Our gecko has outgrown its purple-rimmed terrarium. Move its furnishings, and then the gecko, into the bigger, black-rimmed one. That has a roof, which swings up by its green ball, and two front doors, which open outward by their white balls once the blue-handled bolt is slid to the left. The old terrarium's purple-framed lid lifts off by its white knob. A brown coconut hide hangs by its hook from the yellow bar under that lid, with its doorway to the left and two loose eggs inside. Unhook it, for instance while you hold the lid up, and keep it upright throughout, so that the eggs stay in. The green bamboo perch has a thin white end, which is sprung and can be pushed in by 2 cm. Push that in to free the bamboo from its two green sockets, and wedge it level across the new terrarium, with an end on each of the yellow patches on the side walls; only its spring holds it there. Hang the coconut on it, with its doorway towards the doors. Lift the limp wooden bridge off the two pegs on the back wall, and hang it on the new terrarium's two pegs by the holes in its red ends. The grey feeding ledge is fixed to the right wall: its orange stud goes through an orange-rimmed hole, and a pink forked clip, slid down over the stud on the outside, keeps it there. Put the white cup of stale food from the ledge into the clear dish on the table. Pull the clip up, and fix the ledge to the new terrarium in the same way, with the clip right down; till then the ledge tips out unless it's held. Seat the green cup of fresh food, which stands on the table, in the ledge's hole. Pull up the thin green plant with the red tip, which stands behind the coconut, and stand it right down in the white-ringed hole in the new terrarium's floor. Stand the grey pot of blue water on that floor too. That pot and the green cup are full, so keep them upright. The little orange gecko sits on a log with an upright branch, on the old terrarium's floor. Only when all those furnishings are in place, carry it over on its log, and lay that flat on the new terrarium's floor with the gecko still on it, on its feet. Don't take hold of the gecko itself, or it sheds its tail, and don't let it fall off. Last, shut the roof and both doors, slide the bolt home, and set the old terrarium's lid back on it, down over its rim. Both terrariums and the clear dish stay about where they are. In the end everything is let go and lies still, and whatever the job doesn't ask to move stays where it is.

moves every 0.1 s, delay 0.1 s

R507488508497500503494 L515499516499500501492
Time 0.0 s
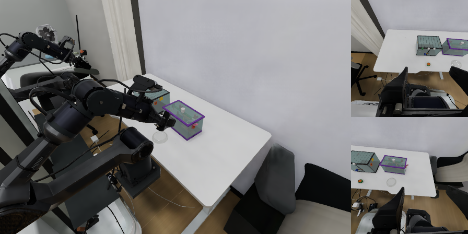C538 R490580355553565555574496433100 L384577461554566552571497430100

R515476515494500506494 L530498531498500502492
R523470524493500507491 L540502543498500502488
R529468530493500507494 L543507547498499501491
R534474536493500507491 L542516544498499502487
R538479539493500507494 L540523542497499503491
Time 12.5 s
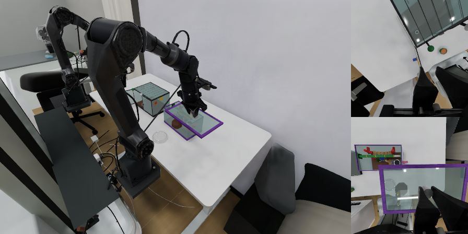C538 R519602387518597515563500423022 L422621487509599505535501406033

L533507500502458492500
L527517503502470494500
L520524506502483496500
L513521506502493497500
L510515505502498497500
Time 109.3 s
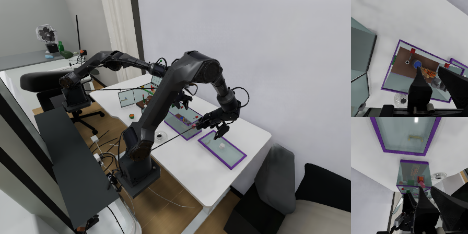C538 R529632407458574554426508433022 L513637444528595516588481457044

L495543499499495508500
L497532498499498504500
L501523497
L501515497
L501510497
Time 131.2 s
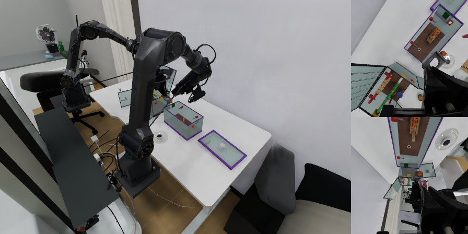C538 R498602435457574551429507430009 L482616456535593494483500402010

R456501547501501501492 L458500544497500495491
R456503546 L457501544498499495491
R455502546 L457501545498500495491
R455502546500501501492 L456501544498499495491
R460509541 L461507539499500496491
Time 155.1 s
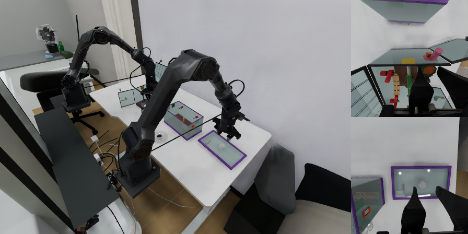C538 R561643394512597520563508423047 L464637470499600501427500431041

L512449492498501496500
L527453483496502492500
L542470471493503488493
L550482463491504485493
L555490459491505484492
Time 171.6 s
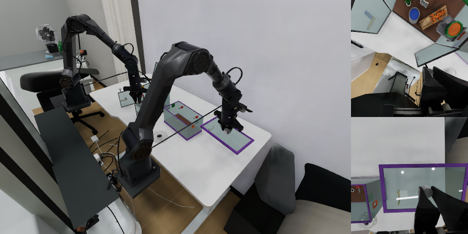C538 R560627394517597516561502421022 L445628455499600500595501469016

R445481529 L503499547501526499504
R440490530 L510499545502525499500
R440492530 L513499534501520499500
R441492530 L513499524501515499500
R444494532 L509499515501509499500
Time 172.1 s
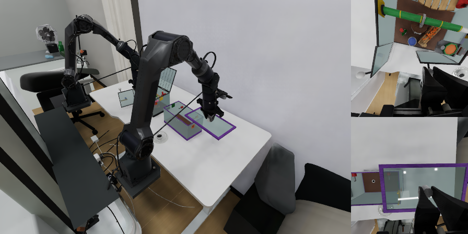C538 R538623408516598515563501422022 L447628471499600500581500442016

R446496534499500500490 L507499510501505499500
R449500537 L504499506501503499518
R452503539 L503499505501502499518
R458505539499500500490 L502499504501501499511
R462506536 L502500504
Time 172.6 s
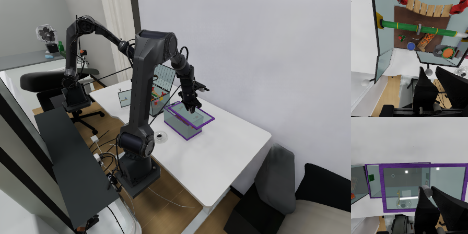C538 R517624425516598515562502422022 L448628472500600500579500439033

R473504525 L502500504
R482502516 L501500503
R491500506 L500500502
R496498501
R499498499
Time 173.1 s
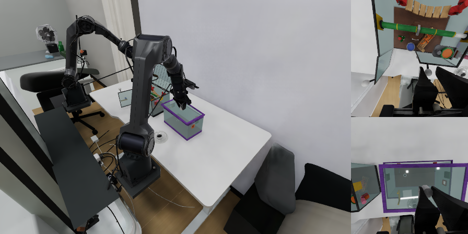C538 R510626433516597516562502421022 L449628472500600500579500439033

R499497499
R499497499
R498497499
R499498499
R499498500
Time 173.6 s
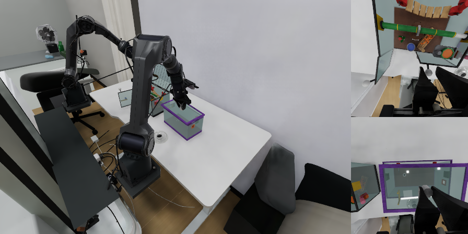C538 R510626433516598514562501422022 L449628472500600501579500439033

hold
hold
hold
hold
R503506506504499499490 L501480505502501498500
R506514512507499497490 L502459511504502497500
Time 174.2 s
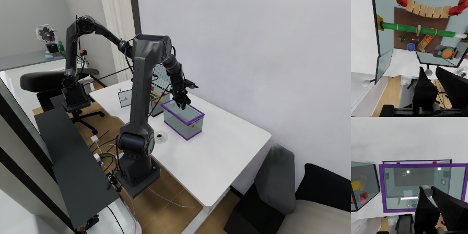C538 R510625433517598514563500422022 L449628473500600501579500439033

R506517510506499498490 L506449528511504490500
R504519506503499499490 L509448542517505485500
R502516500 L511453551521506482500
R501512499 L512456553522507481500
R501508499 L514459553521508482500
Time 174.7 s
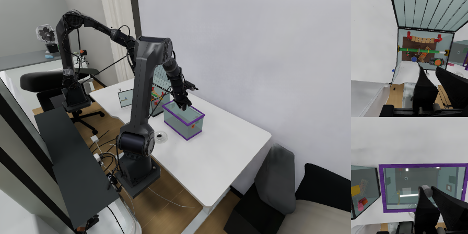C538 R511630436519596519564503423022 L453608489520596521575499433033

R500507499 L515460553521507482500
R500506501 L521464554519506483500
R501506503 L525468555517505485500
R501505504 L532473555513504487500
R502503506 L537478555511502489500
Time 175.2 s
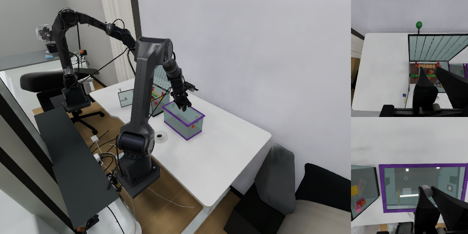C538 R511631436519597518564502423022 L461595511541581541569501428033

R501502505 L538488551507501492500
R501503503 L537495546504500494500
R500506501 L532503535500500498500
R500509500499500501490 L527508525498500500500
R500509500497501502490 L517509514497500501500
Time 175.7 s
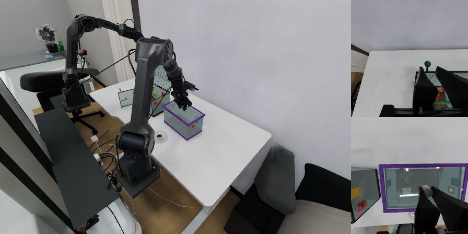C538 R512631437519596519564503423022 L474594530546576546569502427033

R500507500496500502490 L511507508497500501500
R500505499496501502490 L506503503
R499504499497500502490 L504500501
R499504499498500502490 L502498500
R499504499 L502498500
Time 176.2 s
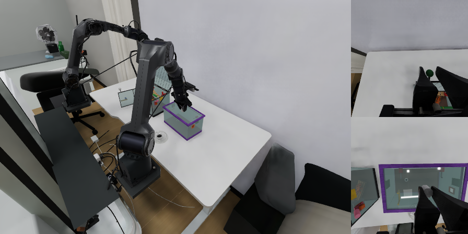C538 R512632438518597515564500423022 L477597532545578544568502427033

R499504498 L502498499
R500504498 L502498499
R500502499
hold
hold
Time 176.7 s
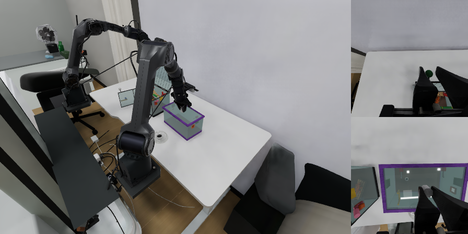C538 R511633438517597515564501423022 L477596532545578544568501427033

hold
hold
R500501500500500500527 L500500500500500500466
R501500500500500500527 L500500500500500500466
R501500500500501500521 L500500500500500500481
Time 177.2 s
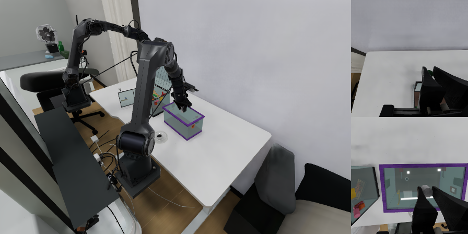C538 R511633438517598515564501423035 L477596532545578544569501427018

L500500500500500500484
L500500500500500500484
L500500500500500500484
hold
R499487497 L486493486498500503490
R498473494 L472486473495500505490
R497464493 L460486461493500508490
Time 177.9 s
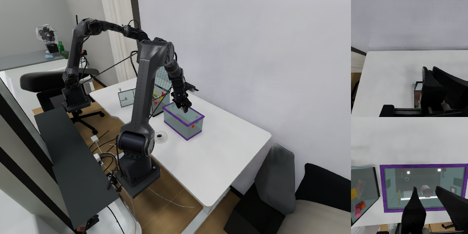C538 R511631437517598515563501423047 L474594530544579543569501427017

R497461494 L454489456492500509490
R497470495 L453498455492500509490
R498479497 L452504454492500509490
R498487499 L453513455492500509490
R499492500 L454519456492500509490
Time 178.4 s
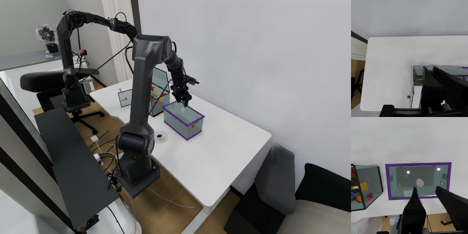C538 R511621435517598514563501422047 L456592512535587534569501427017

R499493501 L457527458492500509490
R499494501 L458533460491500509490
R499494501 L461541463492500509490
R499493502 L465545467492500509490
R499495501 L471549473493500508490
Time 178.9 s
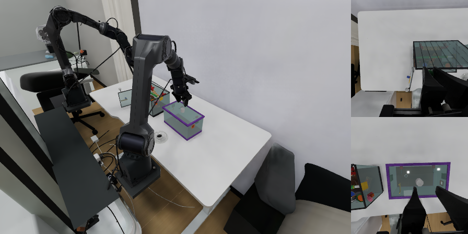C538 R511620435517598514563501422047 L441604498524594524569501427017

R499497501 L475551476493500507490
L480552481493500507490
L484550485494500507490
L490539490495500505490
L493529494496500504490
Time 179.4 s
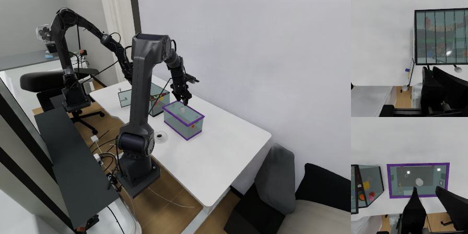C538 R511619436517597515563501422047 L433624490515598515568500427017

L495518496498500503490
L496512497
L496508497499500501520
L496506497499500501520
L496504497499500501515
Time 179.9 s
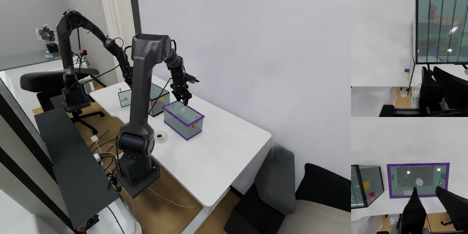C538 R511619436517597515563501422047 L433628490513598513568500427034

L496504497
L496504497
L496504498
L497504498
L498502499
hold
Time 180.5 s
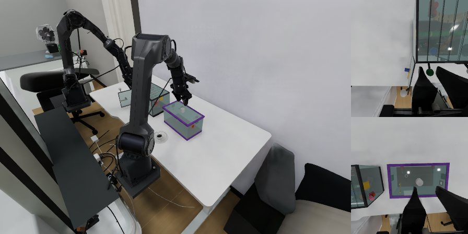C538 R511619436517597515563501422047 L432629489512599512568501427035

hold
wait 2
L495483498500506501500
L489466496500512502500
L481469497500524504500
L474480499499533507500
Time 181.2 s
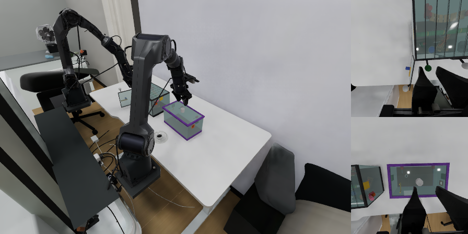C538 R511619436517597515563501422047 L429622488512599511560501420035

L472491501499539507500
L471495500499541508500
L470497499498542508500
L470497500498542508500
L469501500498542508505
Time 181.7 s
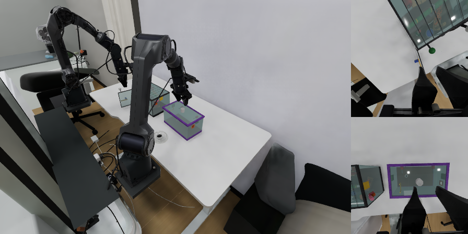C538 R511619436517597515563501422047 L418621490507600504508503400035

L469505499498542508500
L478515499499530506500
L487523499499518504500
L493522500500507503500
L497516501501504501500
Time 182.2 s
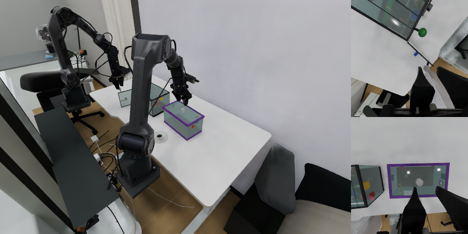C538 R511619436517597515563501422047 L410627489501600499472499404039

L498508501
L498503501
L498501501
hold
hold
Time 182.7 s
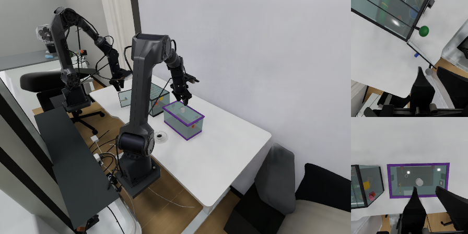C538 R511619436517597515563501422047 L410628489501600500471500404039

L498501500
hold
hold
hold
hold
hold
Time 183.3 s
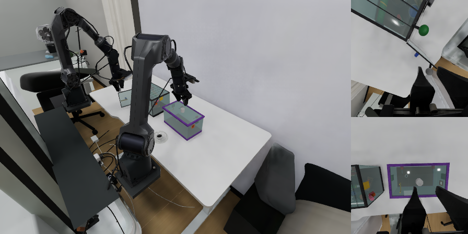C538 R511619436517597515563501422047 L410629489500600500470500405039

L500500500500500500470
L500500500500500500470
L500500500500500500483
L500500500500500500494
L500500500500500500494
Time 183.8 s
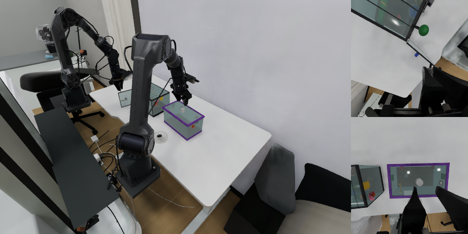C538 R511619436517597515563501422047 L410629490500600500470500405017

L500500500500500500493
L507500487499490500490
L514500474499480500504
L523500467499471500500
L530500467499468499500
L535500474499468499490
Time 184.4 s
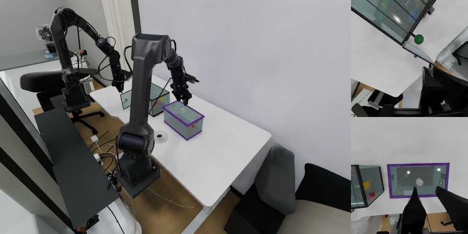C538 R511619436517597515563501422047 L416629481500600500493500400017

L539499479499468499490
L543499488499468500504
L545499494499467500500
L543499502499468499500
L540499508500469499490
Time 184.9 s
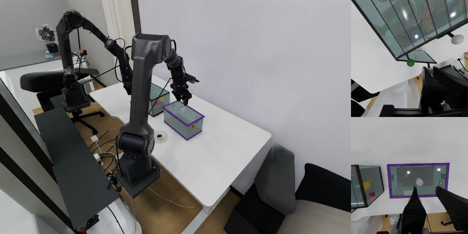C538 R511619436517597515563501422047 L432629477500600500534500406017

L530499510500475500490
L521499510499481500504
L513499506499488500500
L508499504500493500500
L505500502500495500517
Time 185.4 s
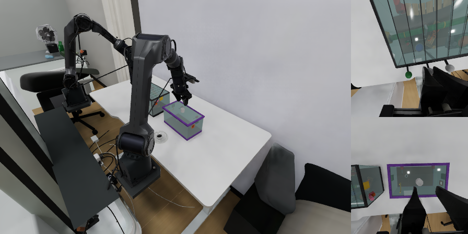C538 R511619436517597515563501422047 L440629480500600500555500416017

L504500501500497499517
L503499501500498499511
L504497501
L503497501
L503497501
L503498501
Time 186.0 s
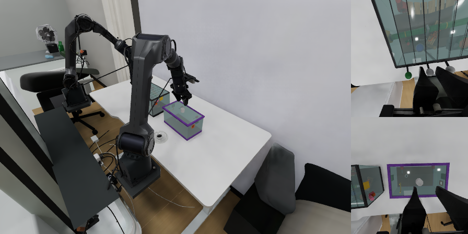C538 R511619436517597515563501422047 L441629480499600500556500417032

L502498501
L502499501
L501499500
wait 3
L487499491501498496500
L474498482503497492500
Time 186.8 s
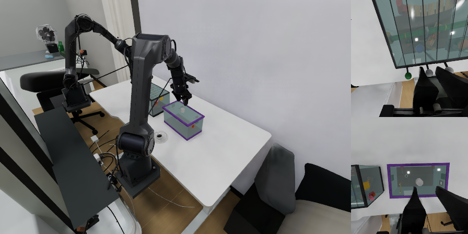C538 R511619436517597515563501422047 L440628480500600500557500418032

L474508486506494482496
L482519493508492474500
L491525502512491469494
L494525507514490467500
L496521509516490470494
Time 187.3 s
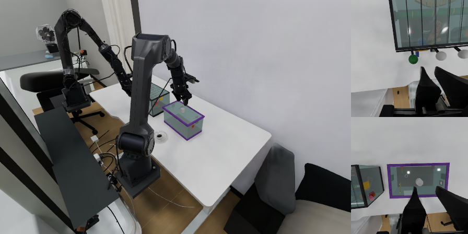C538 R511619436517597515563501422047 L431636476531594513564489424026

L496520507515490472495
L497513506511493480500
L499506504508495486500
L500502501504498492500
L498502499502500497500
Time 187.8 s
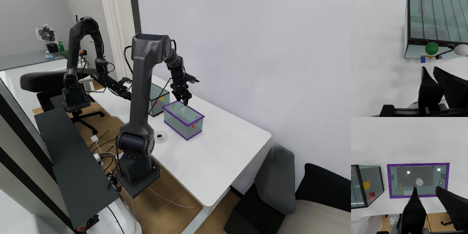C538 R511619436517597515563501422047 L431641479553579530568481429022

L496502497
L496502496
L495502496
L495502496
L497502497
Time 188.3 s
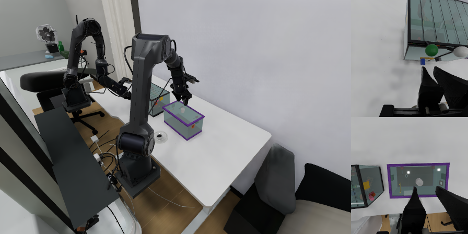C538 R511619436517597515563501422047 L431641479554579531568481429022

L499501498
hold
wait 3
L505507504
L510515509
L513518512
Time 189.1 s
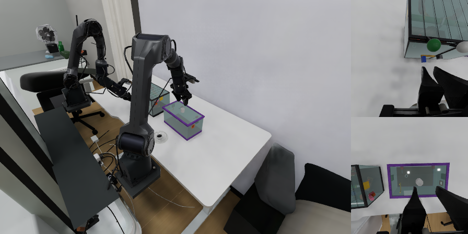C538 R511619436517597515563501422047 L430644478552580529568482429022

L516516515
L514510513
L510506510
L512502502
L515500495
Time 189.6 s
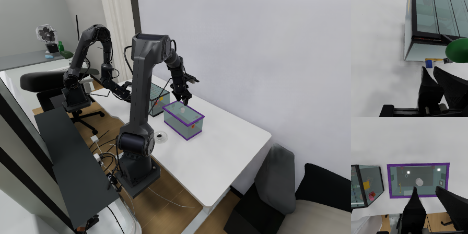C538 R511619436517597515563501422047 L434649481552580529568482429022

L518499491
L516500491
L514499494
L510499496
L508499499
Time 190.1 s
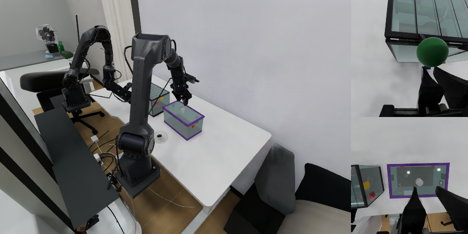C538 R511619436517597515563501422047 L438649477553580530567483428022

L506499501
L506499501
L505499501
L506499501
L505499501
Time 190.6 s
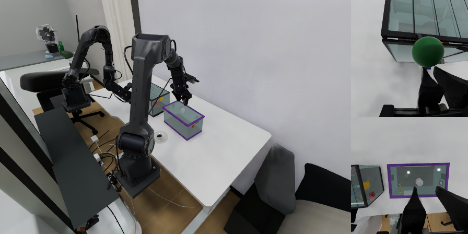C538 R511619436517597515563501422047 L438649477552580530568483429022

L504499501
L504499500
L503498501
L503498501
L503498500
L503498500
L502499500
L502499500
L502499500
L502499500
L502499500
L502499500
L502499500
L502499500
L502499500
L502499500
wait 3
L494490496
L486481492
L479474487
L474472484
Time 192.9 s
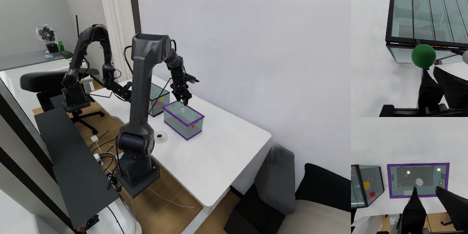C538 R511619436517597515563501422047 L438644476555578531567481428022

L474482487
L471494492498497505500
L473503497497496506500
L476507499497495507500
L477508500497495507500
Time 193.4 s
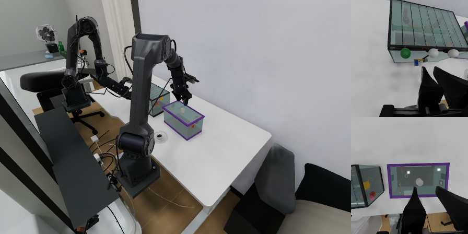C538 R511619436517597515563501422047 L437637473559575530564479426022

L478508500497496507500
L478509500497496507500
L478510500497496507500
L482508500498496506500
L488505501498497504500
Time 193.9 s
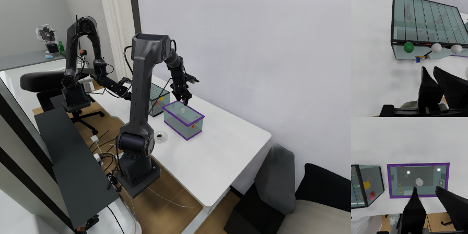C538 R511619436517597515563501422047 L433638472555578530566481427022

L494503501
L498501501
hold
hold
hold
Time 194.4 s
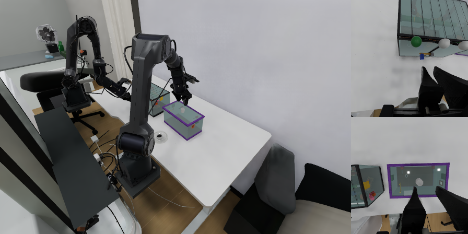C538 R511619436517597515563501422047 L431639473553579530568481429022

hold
hold
hold
hold
hold
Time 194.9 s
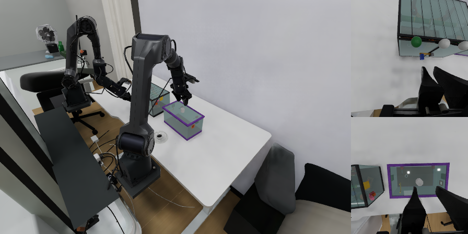C538 R511619436517597515563501422047 L431639473553579530568481429022

hold
hold
hold
hold
hold
